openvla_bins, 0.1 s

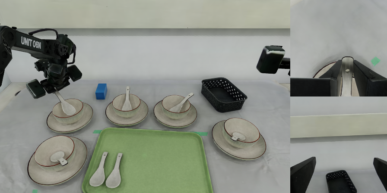R 362 -120 505, 5 -57 82, 100 6 -2, 83. L -355 -24 767, -41 45 79, 67 -44 60, 16. Camera 552, 0 -81 -59

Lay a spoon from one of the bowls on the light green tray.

128 128 128 128 128 128 255 138 121 120 126 134 130 0
